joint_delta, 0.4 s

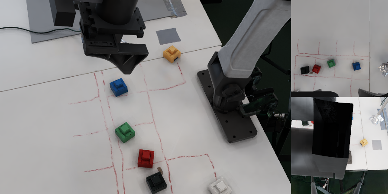R joints -9 76 85 -79 -3 -7, 226 -33 229, 34 0 -94, -2 -100 -1, 73. Camera 310 375 721, -16 -52 -84, -96 29 0

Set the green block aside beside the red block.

R485535466422520469500
